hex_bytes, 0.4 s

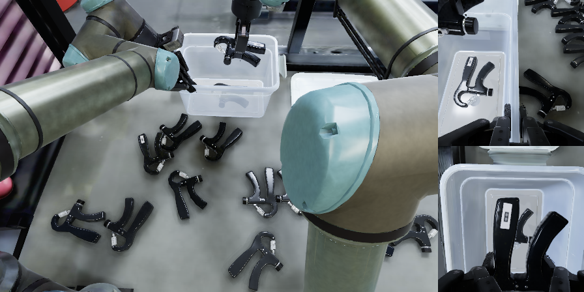R 42 544 615, -12 99 0, -6 -1 -100, 61. L -95 591 513, 52 85 -3, -6 0 -100, 12. Camera 765, -2 88 48, 100 2 0

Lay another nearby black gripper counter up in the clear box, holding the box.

7FC7A1BE480C7E8857C2B7FB8017FD800800800FFA
